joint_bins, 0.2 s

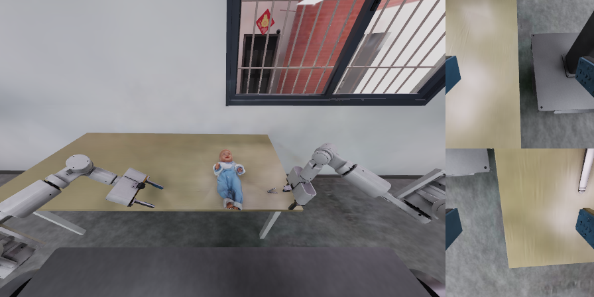R joints -37 51 38 -90 65 97 -47, 413 -358 82, 1 8 -100, 100 -7 0, 94. L joints -111 -44 117 -95 -97 77 74, 397 346 142, -3 -76 -65, -100 4 0, 94. Torso joints 227. Base. Camera 56 -1 739, 77 1 -64, 0 -100 -1

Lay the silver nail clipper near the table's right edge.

128 128 128 128 128 128 128 255 128 128 128 128 128 128 128 255 128 136 131 128
